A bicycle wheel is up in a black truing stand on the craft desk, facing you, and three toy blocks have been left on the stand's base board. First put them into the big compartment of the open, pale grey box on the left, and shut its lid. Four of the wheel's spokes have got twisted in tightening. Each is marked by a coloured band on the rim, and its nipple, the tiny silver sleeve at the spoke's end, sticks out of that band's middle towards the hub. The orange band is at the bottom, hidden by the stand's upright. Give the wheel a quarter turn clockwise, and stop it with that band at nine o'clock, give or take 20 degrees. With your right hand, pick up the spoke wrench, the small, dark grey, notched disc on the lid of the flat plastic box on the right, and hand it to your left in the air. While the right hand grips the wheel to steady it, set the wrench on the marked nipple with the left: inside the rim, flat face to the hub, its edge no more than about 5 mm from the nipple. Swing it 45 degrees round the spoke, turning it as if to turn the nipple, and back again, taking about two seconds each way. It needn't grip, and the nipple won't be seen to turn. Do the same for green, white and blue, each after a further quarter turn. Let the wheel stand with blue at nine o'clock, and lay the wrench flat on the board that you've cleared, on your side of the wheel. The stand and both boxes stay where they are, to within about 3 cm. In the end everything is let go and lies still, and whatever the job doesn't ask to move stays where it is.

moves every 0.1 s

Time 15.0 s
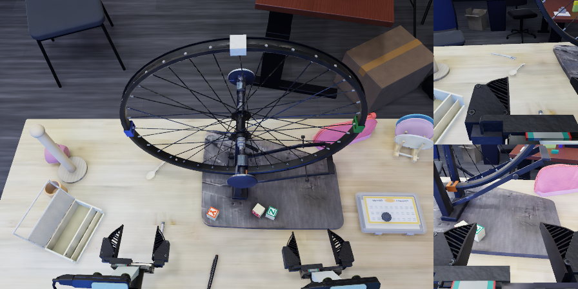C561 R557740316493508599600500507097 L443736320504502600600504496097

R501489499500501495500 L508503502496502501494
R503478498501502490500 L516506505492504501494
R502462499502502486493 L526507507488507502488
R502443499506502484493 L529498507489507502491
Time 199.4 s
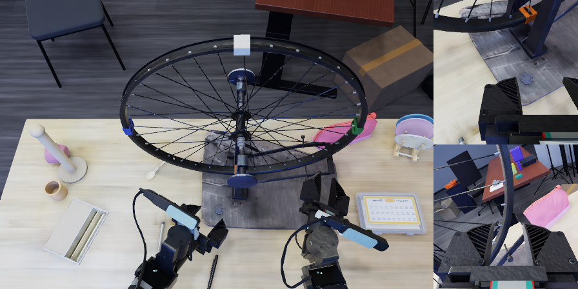C561 R568714346530498595587540473045 L492747332547544577585501447074

hold
hold
hold
hold
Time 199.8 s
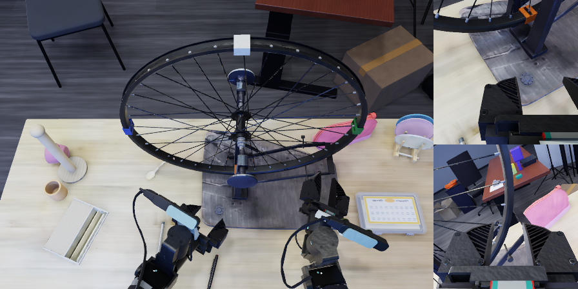C561 R568714346530498595587540473045 L492747332547544577585502447074

hold
hold
hold
hold
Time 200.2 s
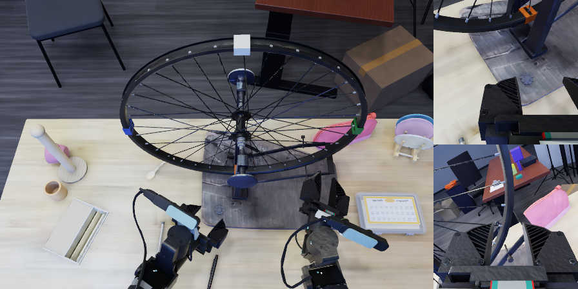C561 R568714346530498595587541473045 L492747332547544577585502447074

hold
hold
hold
hold
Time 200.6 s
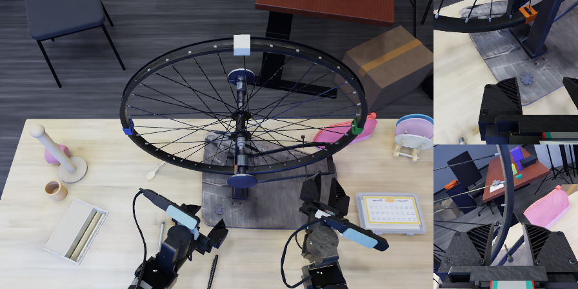C561 R568714346530498595587541473045 L492747332547544577585502447074

done
